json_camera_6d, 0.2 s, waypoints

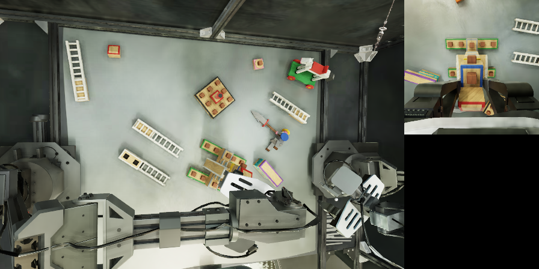R 329 161 615, -26 -2 97, -66 73 -16, 43. L 90 113 572, -24 -5 97, -87 -44 -23, 31. Camera 711, 24 3 -97
{"right": {"position": [0.329, 0.161, 0.615], "rotation": [0.706, 0.678, 0.205, -0.660, 0.735, -0.156], "gripper": 0.043}, "left": {"position": [0.090, 0.113, 0.572], "rotation": [-0.439, 0.896, -0.066, -0.866, -0.442, -0.233], "gripper": 0.031}}

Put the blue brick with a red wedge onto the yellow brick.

{"right": {"position": [0.329, 0.161, 0.614], "rotation": [0.706, 0.678, 0.205, -0.660, 0.735, -0.156], "gripper": 0.044}, "left": {"position": [0.089, 0.112, 0.573], "rotation": [-0.440, 0.896, -0.067, -0.867, -0.443, -0.229], "gripper": 0.000}}
